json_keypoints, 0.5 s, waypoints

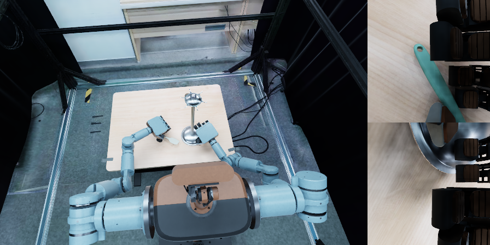R 503 -83 18, 22 -8 -97, -98 -3 -22, 14, tips -72 -81 100, -70 -101 105, -49 -116 107, -14 -82 62, 5 -92 53. L 526 167 11, 1 37 -93, 83 -52 -19, 10, tips -72 84 98, -70 109 105, -43 107 97, -12 82 61, 8 91 52. Camera -108 49 1238, 50 -3 -87, -8 -100 -2
{"right": {"points": [476.3, -74.1, 134.8, 519.2, -82.6, 21.8, 486.2, -83.6, 14.4], "thumb": [-71.7, -80.8, 100.3], "index": [-69.6, -100.8, 105.0], "middle": [-49.2, -116.4, 106.6], "ring": [-14.2, -81.8, 62.0], "little": [5.5, -92.1, 53.3]}, "left": {"points": [524.4, 122.8, 122.8, 538.8, 159.2, 8.4, 513.5, 174.9, 14.2], "thumb": [-71.6, 84.3, 98.2], "index": [-69.7, 108.9, 104.9], "middle": [-42.8, 106.8, 97.0], "ring": [-12.1, 82.4, 61.1], "little": [8.3, 91.3, 52.2]}}

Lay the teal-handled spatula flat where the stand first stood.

{"right": {"points": [476.1, -73.1, 134.9, 520.1, -81.9, 22.1, 484.7, -83.1, 14.2], "thumb": [-72.5, -80.4, 101.1], "index": [-69.6, -101.0, 105.1], "middle": [-49.0, -115.7, 106.2], "ring": [-14.2, -81.6, 61.6], "little": [5.5, -91.9, 52.8]}, "left": {"points": [525.2, 122.2, 122.5, 539.2, 159.0, 8.2, 515.6, 173.7, 13.5], "thumb": [-71.7, 84.3, 98.2], "index": [-69.8, 109.2, 105.1], "middle": [-42.7, 106.5, 96.7], "little": [8.3, 91.2, 51.8]}}
